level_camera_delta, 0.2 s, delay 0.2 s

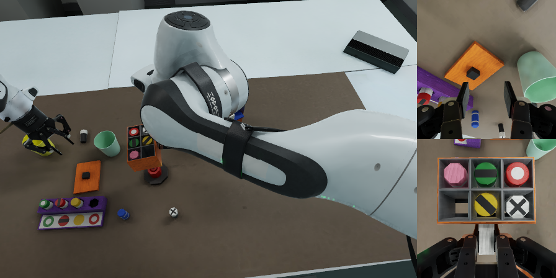R -124 536 309, -28 96 -7, -18 2 98, 19. L -490 687 379, 31 94 -17, 61 -6 79, 46. Camera 810, 0 86 51, 100 0 0

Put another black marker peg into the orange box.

R500500500500500500481 L481539614503570509499
